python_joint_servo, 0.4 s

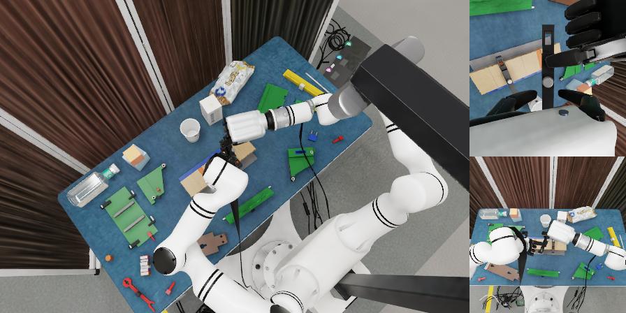R joints 71 -68 -2 -84 -97 65 8, 426 -9 286, 13 46 -88, 22 85 48, 29, tips -10 74 129, -9 126 135, -15 88 81, -33 87 76, -52 92 73. L joints -75 -88 -86 -92 -70 107 38, 387 12 273, 11 -90 -42, 30 44 -85, 24, tips -7 75 137, -6 123 144, 6 89 89, 23 90 84, 42 97 82. Camera 139 207 1201, 26 -21 -94, -64 -77 0
right.servo_j([1.234, -1.185, -0.036, -1.459, -1.689, 1.142, 0.139])
right.gripper.move(0.029)
right.move_thumb(-0.010, 0.074, 0.129)
right.move_index(-0.009, 0.126, 0.135)
right.move_middle(-0.015, 0.088, 0.081)
right.move_ring(-0.033, 0.087, 0.076)
right.move_little(-0.052, 0.092, 0.073)
left.servo_j([-1.316, -1.535, -1.508, -1.603, -1.225, 1.872, 0.669])
left.gripper.move(0.024)
left.move_thumb(-0.007, 0.075, 0.137)
left.move_index(-0.006, 0.123, 0.144)
left.move_middle(0.006, 0.089, 0.089)
left.move_ring(0.023, 0.090, 0.084)
left.move_little(0.042, 0.097, 0.082)

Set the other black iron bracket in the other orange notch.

right.servo_j([1.234, -1.215, -0.034, -1.440, -1.685, 1.139, 0.128])
right.gripper.move(0.035)
right.move_thumb(-0.010, 0.075, 0.129)
right.move_index(-0.008, 0.126, 0.135)
left.gripper.move(0.000)
left.move_index(-0.005, 0.123, 0.144)
